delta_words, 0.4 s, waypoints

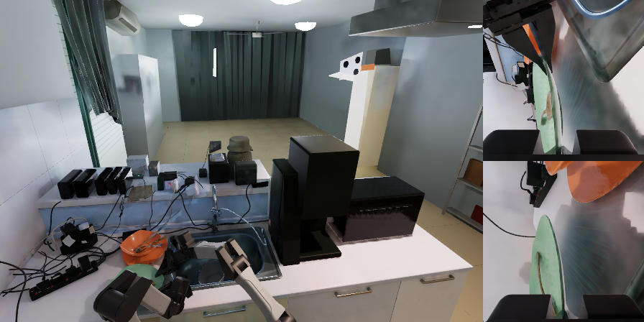R -386 921 860, -90 37 -25, 31 92 24, 3. L -395 916 746, -66 35 67, 24 94 -24, 4. Camera 992, 0 38 93, 100 0 0

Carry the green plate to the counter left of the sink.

R left 1 down 1 near 11 tipnear 1 ccw 3 close 3 L left 9 down 4 near 8 tipnear 1 ccw 2 tipleft 1 close 4
